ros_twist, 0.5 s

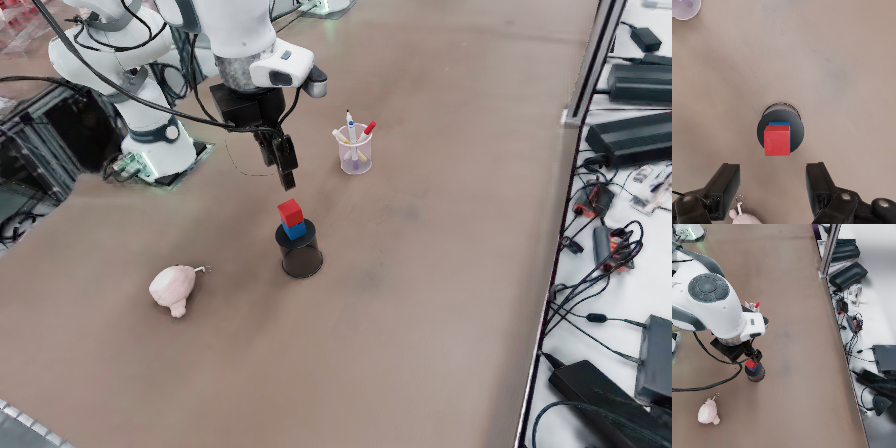R 513 -169 254, 0 0 -100, 82 -57 -1, 55. Camera 902 -625 751, -36 57 -74, 90 43 -11

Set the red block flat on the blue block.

finished: true
